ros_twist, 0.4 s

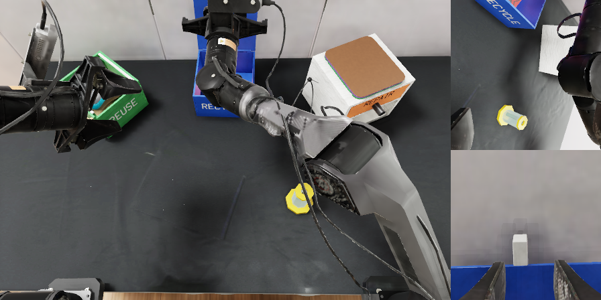R 574 7 244, 100 -7 -6, -7 -100 0, 31. L 288 171 292, 44 -62 -65, 35 -55 76, 78. Camera -1 -5 718, 44 3 -90, 0 -100 -3

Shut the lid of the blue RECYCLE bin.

right_twist: {linear: {x: 0.069, y: 0.015, z: -0.003}, angular: {x: 0.00, y: -0.01, z: 0.00}}
right_gripper: {position: 0.032}
left_twist: {linear: {x: 0.000, y: 0.000, z: 0.000}, angular: {x: 0.00, y: 0.00, z: 0.00}}
left_gripper: {position: 0.079}
